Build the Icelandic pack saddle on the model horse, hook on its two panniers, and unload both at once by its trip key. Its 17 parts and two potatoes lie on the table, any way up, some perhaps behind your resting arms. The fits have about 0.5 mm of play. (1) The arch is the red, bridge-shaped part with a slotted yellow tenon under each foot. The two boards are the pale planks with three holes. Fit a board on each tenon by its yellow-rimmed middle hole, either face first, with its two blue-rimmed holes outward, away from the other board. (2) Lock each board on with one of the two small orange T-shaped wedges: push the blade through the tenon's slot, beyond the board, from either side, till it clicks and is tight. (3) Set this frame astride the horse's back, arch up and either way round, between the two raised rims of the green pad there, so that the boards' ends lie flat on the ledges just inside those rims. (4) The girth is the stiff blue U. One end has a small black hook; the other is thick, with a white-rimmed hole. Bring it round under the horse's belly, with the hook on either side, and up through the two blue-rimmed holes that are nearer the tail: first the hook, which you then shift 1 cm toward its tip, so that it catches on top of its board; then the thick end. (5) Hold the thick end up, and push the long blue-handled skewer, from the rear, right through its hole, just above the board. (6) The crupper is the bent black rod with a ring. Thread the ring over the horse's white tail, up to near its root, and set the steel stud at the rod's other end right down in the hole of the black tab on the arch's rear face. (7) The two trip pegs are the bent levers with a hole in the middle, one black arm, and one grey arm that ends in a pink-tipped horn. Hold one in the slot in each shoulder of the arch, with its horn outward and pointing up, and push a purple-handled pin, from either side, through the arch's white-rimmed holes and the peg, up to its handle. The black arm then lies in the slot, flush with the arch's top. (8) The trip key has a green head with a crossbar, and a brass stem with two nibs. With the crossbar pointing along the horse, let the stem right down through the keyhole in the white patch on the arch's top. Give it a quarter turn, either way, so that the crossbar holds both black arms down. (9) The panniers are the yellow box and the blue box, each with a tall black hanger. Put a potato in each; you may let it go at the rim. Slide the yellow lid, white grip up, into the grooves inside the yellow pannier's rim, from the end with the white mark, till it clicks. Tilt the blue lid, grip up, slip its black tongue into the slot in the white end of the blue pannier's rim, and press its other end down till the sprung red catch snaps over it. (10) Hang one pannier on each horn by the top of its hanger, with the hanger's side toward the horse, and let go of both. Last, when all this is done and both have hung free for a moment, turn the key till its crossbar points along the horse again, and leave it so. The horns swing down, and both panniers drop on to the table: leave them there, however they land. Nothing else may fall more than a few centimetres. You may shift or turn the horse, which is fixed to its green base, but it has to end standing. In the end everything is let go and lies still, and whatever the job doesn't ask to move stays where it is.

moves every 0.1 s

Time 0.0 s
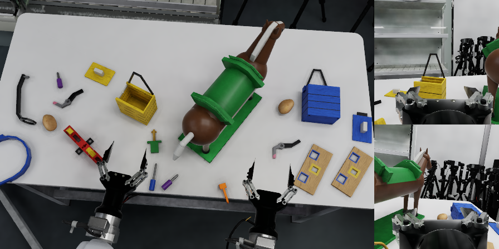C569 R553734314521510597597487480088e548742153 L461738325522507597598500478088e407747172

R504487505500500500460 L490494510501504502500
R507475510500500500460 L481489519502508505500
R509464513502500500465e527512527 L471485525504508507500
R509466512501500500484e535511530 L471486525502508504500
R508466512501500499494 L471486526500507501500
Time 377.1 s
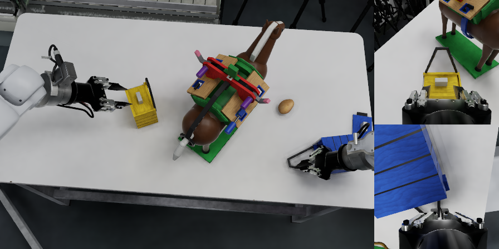C569 R578769317453588507483499401006e612645243 L457738359568569524533500406046e376646265

R505501490500491499495
R506501491500492499495
R504501493500493500495
R503501495500495500495
R503502495500495500495
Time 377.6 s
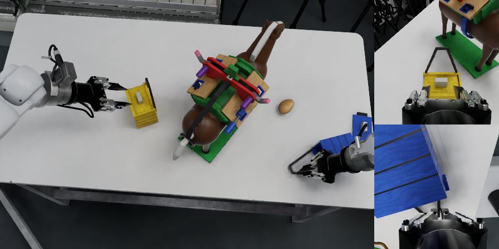C569 R579769313453588500497499400006e612645243 L457738359568569524533500406046e376646265

R504503494500495500495
R504504494500495500495
R503503496500497500495
R502502498
R502502499
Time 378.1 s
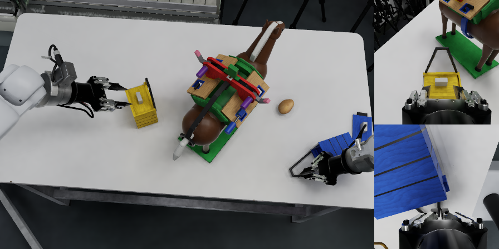C569 R580770311453588498502499400006e611645244 L457738359568569524533500406046e376646265

R501501499
R501501500
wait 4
R500501500499500500515
R500500500499500500515
R500500500500500500513
hold
hold
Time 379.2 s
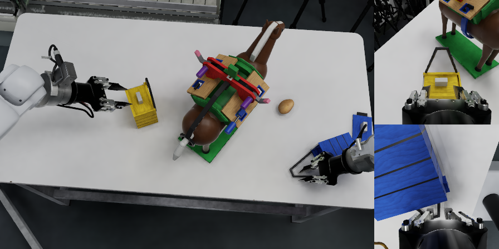C569 R580770311453588497502498400020e611645244 L457738359568569524533500406046e376646265

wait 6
R505490500
R510481501
R513477502
R513477502
R506483510500498493500
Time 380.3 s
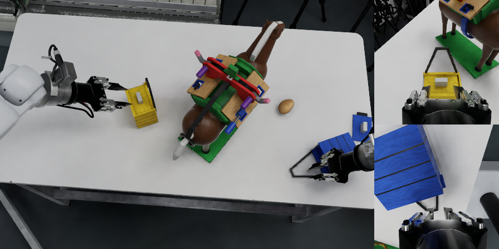C569 R585761312455589497503498400020e611642241 L457738359568569524533500406046e376646265

R498489518499495487500
R491493519499493484500
R492497516499495483500e475483523
R493499512500495482500e476484520
R493499512501495482500
